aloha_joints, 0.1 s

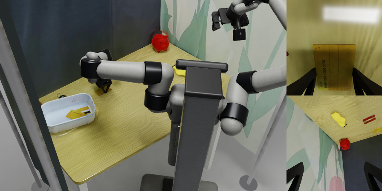R joints -24 127 58 -115 58 -73 -86, 309 -92 440, 47 17 -87, -34 94 1, 89. L joints -74 92 -81 -104 27 41 -53, 340 467 13, 2 0 -100, -69 -73 -1, 53. Torso joints 429. Base. Camera -796 82 1031, 73 11 -67, 14 -99 0
[-1.283, 1.609, -1.419, -1.820, 0.467, 0.724, -0.917, 0.59, -0.415, 2.215, 1.007, -2.014, 1.016, -1.277, -1.500, 0.99, 0.429, 0.000, 0.000, 0.000]

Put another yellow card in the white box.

[-1.301, 1.616, -1.423, -1.833, 0.453, 0.726, -0.955, 0.45, -0.415, 2.215, 1.007, -2.014, 1.016, -1.277, -1.500, 0.99, 0.429, 0.000, 0.000, 0.000]
